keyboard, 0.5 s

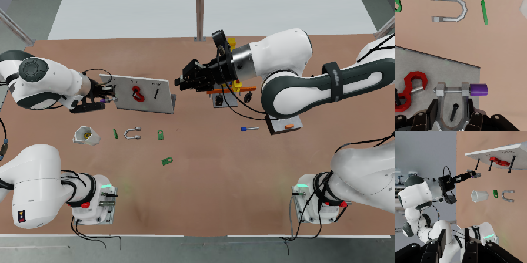R -58 479 341, -90 43 -4, 43 90 4, 30. L -420 714 452, 5 93 36, -99 10 -12, 46. Camera 935, -1 93 36, 100 1 0

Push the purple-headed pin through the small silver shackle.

L> a5 f14 w9 i6 e5 j4 x39
